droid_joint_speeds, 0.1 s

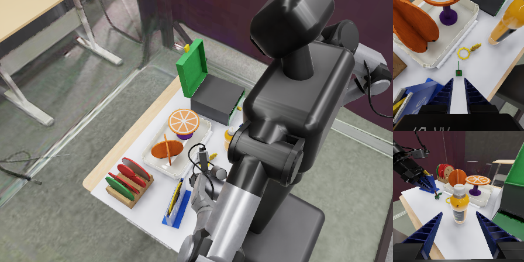R joints 38 -39 36 -101 4 -32 -86, 138 -106 112, 74 63 -26, 65 -76 -1, 84. L joints 1 65 -56 -131 5 39 61, 186 139 77, 37 -44 -82, -76 -66 1, 30. Camera -57 585 1182, 29 -47 -84, -85 -53 0

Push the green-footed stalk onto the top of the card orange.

[0.00, 0.00, 0.00, 0.00, 0.00, 0.00, 0.00, 0.18, 0.00, 0.00, 0.00, 0.00, 0.00, 0.00, 0.00, 0.71]
